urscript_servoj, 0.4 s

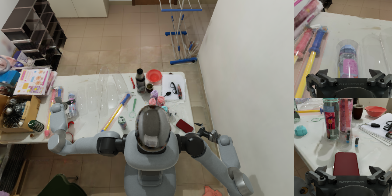R joints -124 44 57 98 27 16 -53, 241 -352 80, 55 65 -52, 77 -64 1, 101. L joints 71 -20 -25 -57 -66 30 13, 500 759 96, 64 19 -75, 28 -96 0, 101. Camera -190 14 1410, 48 1 -88, 0 -100 -1
servoj([-2.1702, 0.7656, 0.9891, 1.7181, 0.4726, 0.2708, -0.9192]) # right
rq_move(2) # right
servoj([1.2405, -0.3563, -0.4411, -0.9878, -1.1564, 0.5291, 0.2326]) # left
rq_move(2) # left

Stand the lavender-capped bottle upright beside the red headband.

servoj([-2.1830, 0.7648, 0.9996, 1.7271, 0.4766, 0.2632, -0.9236]) # right
rq_move(1) # right
servoj([1.2260, -0.3199, -0.3625, -0.9889, -1.2297, 0.4966, 0.2168]) # left
rq_move(1) # left
